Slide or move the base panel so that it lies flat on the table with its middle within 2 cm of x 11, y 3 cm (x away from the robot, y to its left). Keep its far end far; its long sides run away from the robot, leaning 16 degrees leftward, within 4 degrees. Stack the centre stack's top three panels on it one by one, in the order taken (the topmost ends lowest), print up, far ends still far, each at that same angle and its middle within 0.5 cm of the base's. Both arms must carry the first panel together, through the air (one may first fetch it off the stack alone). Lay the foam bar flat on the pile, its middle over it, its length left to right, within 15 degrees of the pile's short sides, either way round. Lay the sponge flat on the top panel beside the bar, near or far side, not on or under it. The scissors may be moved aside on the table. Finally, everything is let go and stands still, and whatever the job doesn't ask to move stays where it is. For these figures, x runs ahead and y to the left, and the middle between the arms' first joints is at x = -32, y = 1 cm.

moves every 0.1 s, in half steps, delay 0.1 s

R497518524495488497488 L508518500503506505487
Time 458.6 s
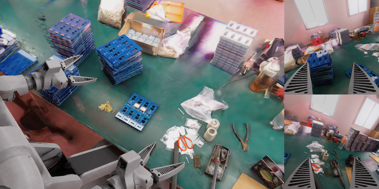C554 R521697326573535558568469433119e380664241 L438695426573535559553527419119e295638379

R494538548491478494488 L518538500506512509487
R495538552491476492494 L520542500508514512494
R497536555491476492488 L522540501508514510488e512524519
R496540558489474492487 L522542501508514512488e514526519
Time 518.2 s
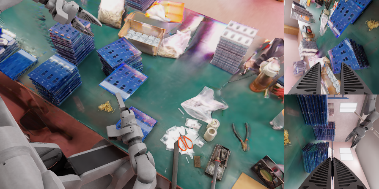C554 R468720405466500594500400500004e463697256 L442687479574568502434573481058e325635418

R528524434498490502496
R527526438498492500496
R524530442495496503496
R523538439491498506496
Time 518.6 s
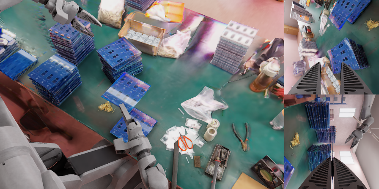C554 R473726393462501592501400501004e468694252 L442687479574568502434573481058e325635418

R517532448491500506496
R516538454491500506496
R514548454491500506496
R510544461493500507496
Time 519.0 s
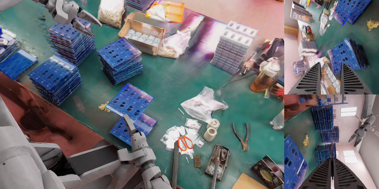C554 R477734384462506592505400508004e470692249 L442687479574567502434573481058e324634418

R512544464493500507496
R512548464493498505496
R511544468493498505496
R508522483
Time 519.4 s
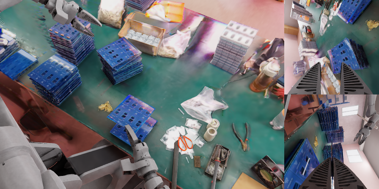C554 R479744377461509592508401513004e471692249 L442687479574567502434573481058e324634418

R505518485497500504496
R505520485497500504496
R505520485495500503496
R504514489
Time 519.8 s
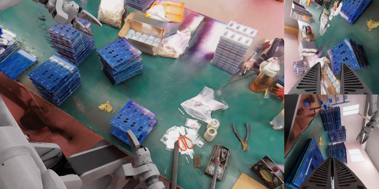C554 R480748374461510592510402515004e472692250 L442687479574567502434573481058e324634418

R500512490
R502510492498500502496
R501506494
R502506492
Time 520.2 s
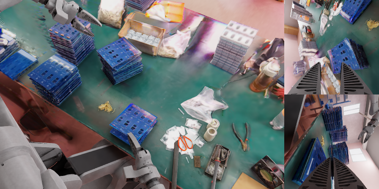C554 R481751372461512591510402517004e472692251 L442687479574567502434573481058e324634418

R502506492499498504496
R501508494
R502502498
hold
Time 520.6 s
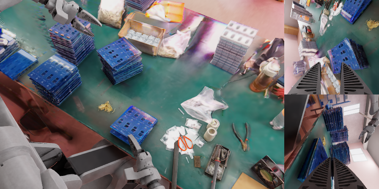C554 R481752371461512591511402517004e473692252 L442687479574567502434573481058e324634418

hold
hold
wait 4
R498506500498502500496
R500512502
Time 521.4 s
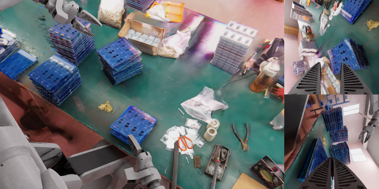C554 R481753371460512591511402518004e473692252 L442687479574567502434573481058e324634418

R502514502
R504514501
R505510503
R505508503
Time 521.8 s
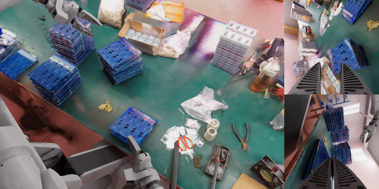C554 R480755371461512591512402518004e473693253 L442687479574567502434573481058e324634418

R504502501500502498526
R504498501500502498526
R502496500500500500540
R504494501500500500526
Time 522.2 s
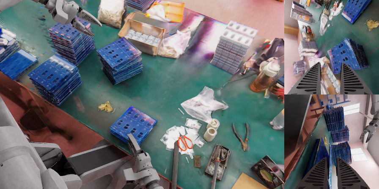C554 R480755371461512591512402518039e472693253 L442687479574567502434573481058e324634418

R500494492500502500514
R495496485
R488504477
R490502478
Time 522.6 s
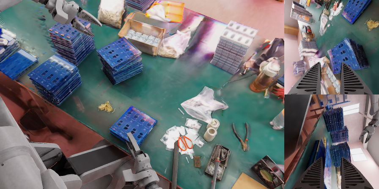C554 R479754369461512591512402518052e471692250 L442687479574567502434573481058e324634418

R490500478
R490500478
R485488472500500498496
R482476468
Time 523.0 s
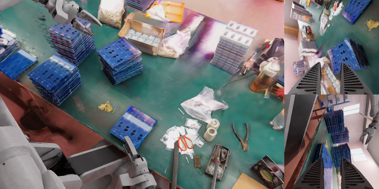C554 R476753365461511591512402517051e469690244 L442687479574567502434573481058e324634418

R498480471490510508500
R515486479482520519500
R513492478481522525500
R510494480481522525500
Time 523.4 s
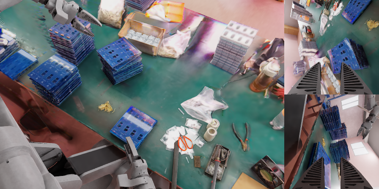C554 R479747361470515594524406523048e466686234 L442687479574567502434573481058e324634418

R521496480479524524500
R525498477479524524500
R528504475479522522500
R530508475479522522500
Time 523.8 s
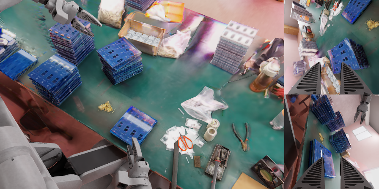C554 R486745359483523596544415528048e461679224 L442687479574567502434573481058e324634418

R529508477479522524500e482464459
R525512479479522524500e481466461
R522514480479524524500
R525514479479524524500
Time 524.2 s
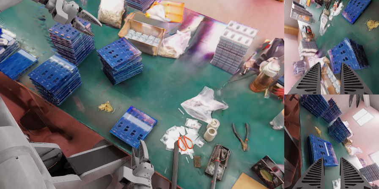C554 R494745356495534594562427529048e459673217 L442687479574567502434573481058e324634418

R525514477479522524500
R527516477479522524500
R529516477479522524500
R530516475479522524500
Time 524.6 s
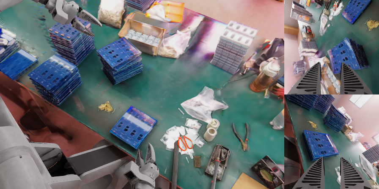C554 R502746352504546589578443526048e459666212 L442687479574567502434573481058e324634418

R530516475479522524500
R529516477478524526500
R529516479478524526500e502498500
R529514479479522524500e505506505
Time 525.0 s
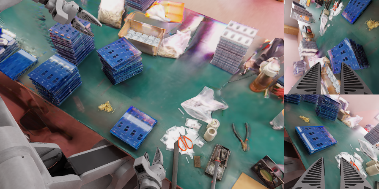C554 R509749348509559580590460519048e461663211 L442687479574567502434573481058e324634418

R530510482481524525500
R532508484481524523500
R534508485481522523500
R538508485481522523500
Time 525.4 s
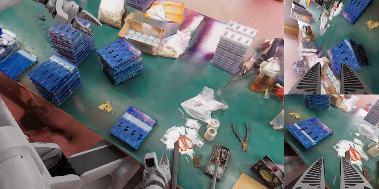C554 R516752344511571570597478506048e465665214 L442687479574567502434573481058e324634418

R553512482483520521505
R555516483486516518505
R555514483489514512500
R537506489493510507500e516516522
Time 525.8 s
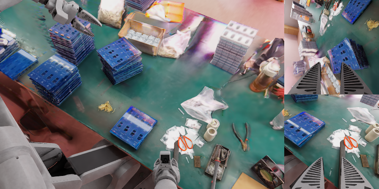C554 R525755340510579561599491495052e471668219 L442687479574567502434573481058e324634418

R527508489493508507500e512516521
R520512490494508509500
R522510492494508509500
R516508493494506507500
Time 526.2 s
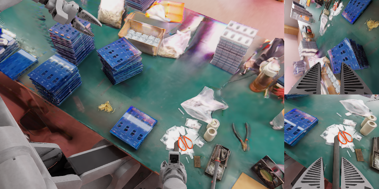C554 R530758338510582557599495490052e474670223 L442687479574567502434573481058e324634418

R513504495497504505500
R507506495497504505500
R505508495497504505500
R505504495497504505500
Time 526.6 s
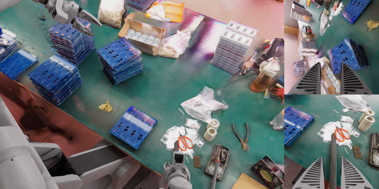C554 R533759337509583555599497488052e477671225 L442687479574567502434573481058e324634418

R505504495497504505500
R503506496499504506500
R498504498
R494502499
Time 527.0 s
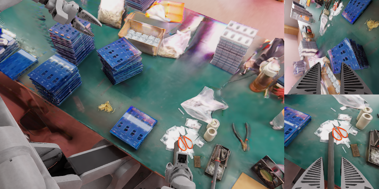C554 R535759337509584554599499485052e478672227 L442687479574567502434573481058e324634418

R492502498
R492502498
R492502498
R492502498
R494502499
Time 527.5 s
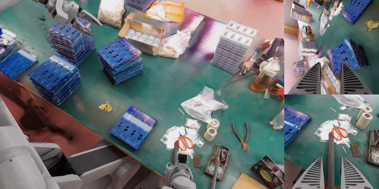C554 R534759337509584554599499485052e478672227 L442687479574567502434573481058e324634418

hold
hold
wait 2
R500518508
R500536518
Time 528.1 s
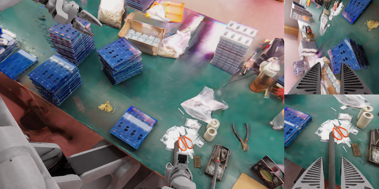C554 R532762337507584553599501485052e478673228 L442687479574567502434573481058e324634418

R513536527
R520532531501502496500
R521520525501502496488
R520510521503502496488
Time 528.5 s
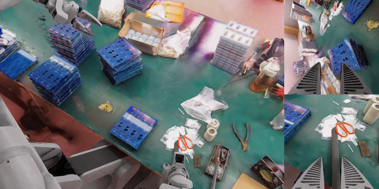C554 R532770341507585553599502485046e478677232 L442687479574567502434573481058e324634418

R514504509501502496475
R511498504501500496482
R508496502501500496492
R508498502
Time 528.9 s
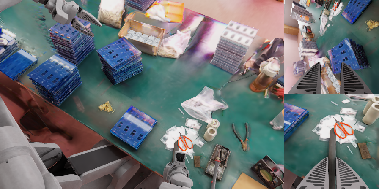C554 R533771342507584553599501484020e478678233 L442687479574567502434573481058e324634418

R508498502
R508498502
R506498501500500498490
R504498501500500500490
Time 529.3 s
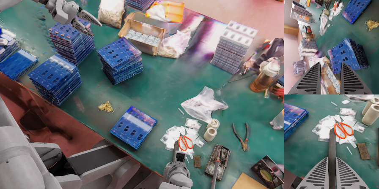C554 R534770342508584553599500484018e478678233 L442687479574567502434573481058e324634418

R502498500500500500492
R502500500500500500493
R500500500500500500493
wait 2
R480496498
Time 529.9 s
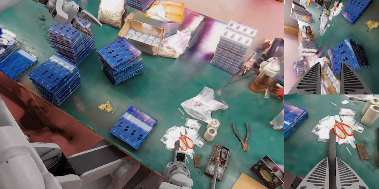C554 R534770342508584553599500484018e477678232 L442687479574567502434573481058e324634418

R462490494
R453472499500492502490
R458454506498484502490
R470436514498480502490
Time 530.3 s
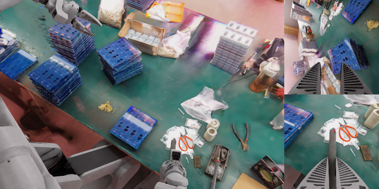C554 R528764343506584554599500489018e478675230 L442687479574567502434573481058e324634418

R478428518500480502490
R494452511500488500490
R500484502
Re495506503
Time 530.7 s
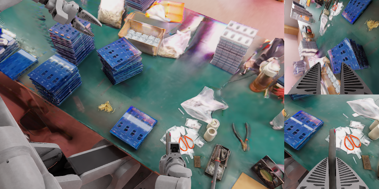C554 R526755345501584554600500498018e482671230 L442687479574567502434573481058e324634418

R494502499e495508503
R496500499
R494502499
R496502499
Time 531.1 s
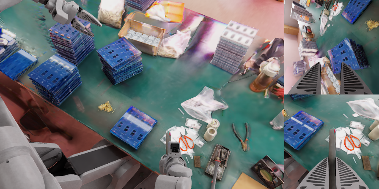C554 R526755345501584554600500498018e482672230 L442687479574567502434573481058e324634418

hold
hold
hold
R479500522500486500490
R461500543500470500490
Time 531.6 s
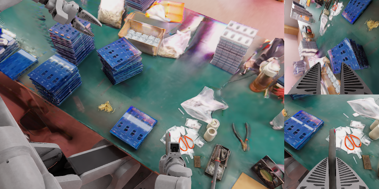C554 R522757346497585553600502502018e483672232 L442687479574567502434573481058e324634418

R469484559503464496490
R481478561503464495490
R479480563505464495490
R476480567505466497490
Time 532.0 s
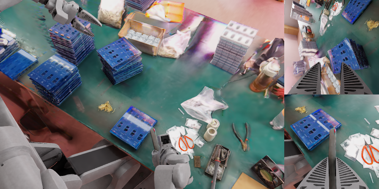C554 R512757355483585550596502528018e489673239 L442687479574567502434573481058e324634418

R472482568505466497490
R471482570505464497490
R470482567505464497490
R470482565505464497490
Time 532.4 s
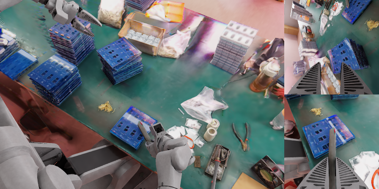C554 R503757366471585545586502551018e494676251 L442687479574567502434573481058e324634418

R469486563504464499490
R469488563502464498490
R466490565503468496490
R462490568505474497490
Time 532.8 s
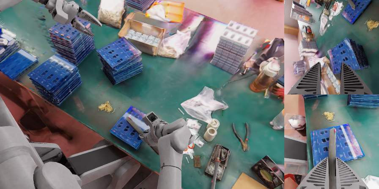C554 R494756377461584537571502571018e497677265 L442687479574567502434573481058e324634418

R473492550504484499490e519488549
R472498547502486498490e519484549
R476496558503486496490
R465496562502486498490
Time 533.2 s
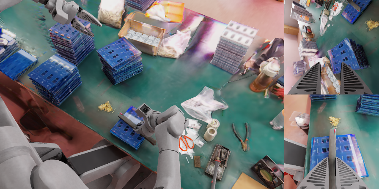C554 R487757386457584533562501578018e499677275 L442687479574567502434573481058e324634418

R478510536502490500490
R495520515
R505522503e510488502
R504518501e515484499
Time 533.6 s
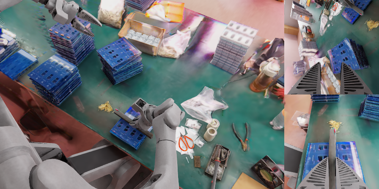C554 R482761390455584531559502581018e498677282 L442687479574567502434573481058e324634418

R515502505501502496507
R511502504
R504502501500500498514
R504500501500500500513
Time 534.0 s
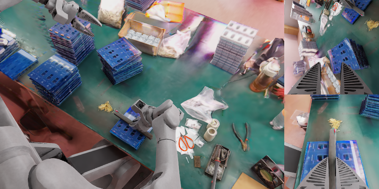C554 R483761390456584531559501581022e500676282 L442687479574567502434573481058e324634418

R504500503500500500508
R504500501
hold
hold
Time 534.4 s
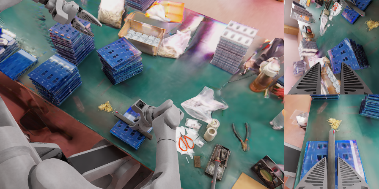C554 R484761391456584532559501581029e500676282 L442687479574567502434573481058e324634418

R502500500500500500516
R502500500500500500516
R505470497500500500508e520476492
R509440494e531464486
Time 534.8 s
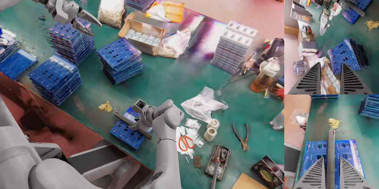C554 R482760390455584531559502581044e501675280 L442687479574567502434573481058e324634418

R546446487501514496500
R561474470497526495500
R556494465495526497500
R553500462496524499500
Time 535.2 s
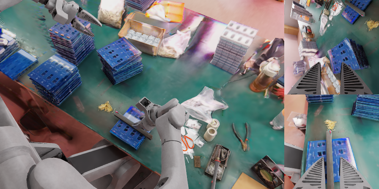C554 R492752386461585535568501573044e504670274 L442687479574567502434573481058e324634418

R559502459496526499500
R565506454494528499500
R541506470496518499500
R541506470496518497500
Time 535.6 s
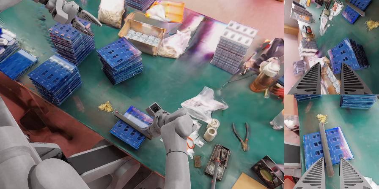C554 R503752379468586539579502562044e505668266 L442687479574567502434573481058e324634418

R552502466496522497500
R564504456494526499500
R539504469496518499500
R539504469496518499500
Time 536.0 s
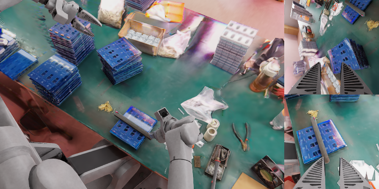C554 R513752373474588541587502550044e505667260 L442687479574567502434573481058e324634418

R550504463496524499500
R567506455495528497500
R537506469496516499500
R537506469496516499500
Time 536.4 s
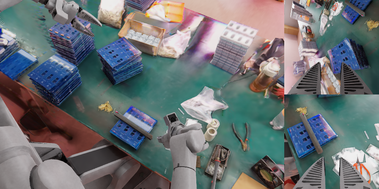C554 R522752367481589542593502537044e504665256 L442687479574567502434573481058e324634418

R552502464496524499500
R567506453495528497500
R539508467496516499500
R539510467496518499500e492508490
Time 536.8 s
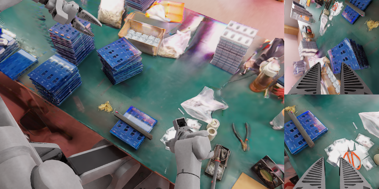C554 R532752361488590543597501524044e503664253 L442687479574567502434573481058e324634418

R552508464496526499500e490510490
R550518453494526501500
R553522452494520501500
R561522453496516499500
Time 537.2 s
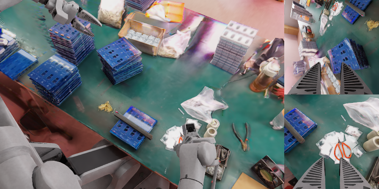C554 R543754354495591542600501509044e502665251 L442687479574567502434573481058e324634418

R560520457496514497500
R543512472498510498500
R537510479498508500500
R535512479500508500500
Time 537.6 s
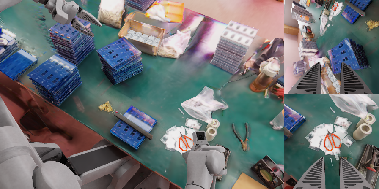C554 R552757348499591541600501501044e502664250 L442687479574567502434573481058e324634418

R532512482500506498500
R526510483498506498500
R524510484
R519508488498504500500
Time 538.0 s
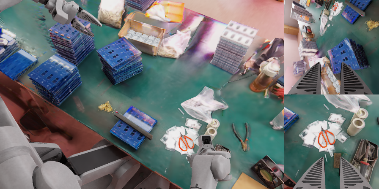C554 R557759344501591540600500497044e502665250 L442687479574567502434573481058e324634418

R514506491
R513504495500502500500
R513504495
R511504494500502498500
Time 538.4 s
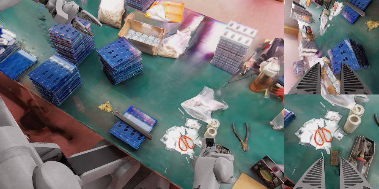C554 R559760343501592540600501496044e502665250 L442687479574567502434573481058e324634418

R511504494
R509504494
R505502495
R503502496
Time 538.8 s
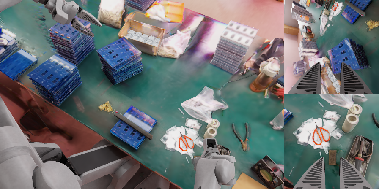C554 R560760343502591541600500495044e502665250 L442687479574567502434573481058e324634418

R503502496e495508503
hold
R495506495
R499504496
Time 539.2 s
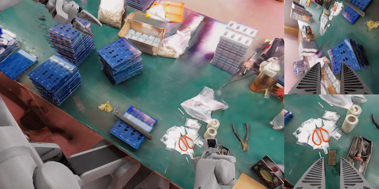C554 R561760343502591541600500496044e502666251 L442687479574567502434573481058e324634418

hold
hold
hold
hold
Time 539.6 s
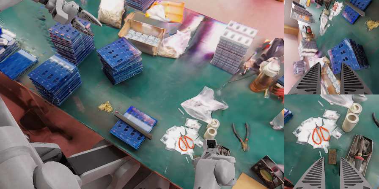C554 R561760342502591540600500495044e502666251 L442687479574567502434573481058e324634418

hold
hold
R500516510
R500534520500502500500
R498542528500502500495
